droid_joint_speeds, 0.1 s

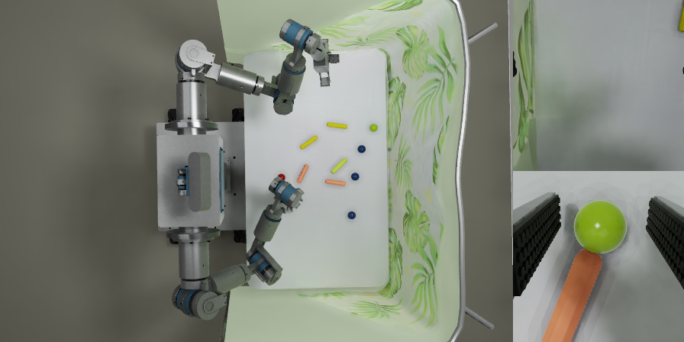R joints 142 -100 -142 -85 14 125 96, 369 -114 35, 28 -26 -92, -69 -72 -1, 52. L joints 13 106 61 102 61 -141 -124, 458 385 333, 28 2 -96, 2 -100 -2, 92. Camera 163 26 1991, 2 0 -100, 100 -2 2

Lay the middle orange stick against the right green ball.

[0.18, -0.07, 0.14, -0.08, 0.04, 0.30, -0.05, 0.20, 0.00, 0.00, 0.00, 0.00, 0.00, 0.00, 0.00, 0.01]
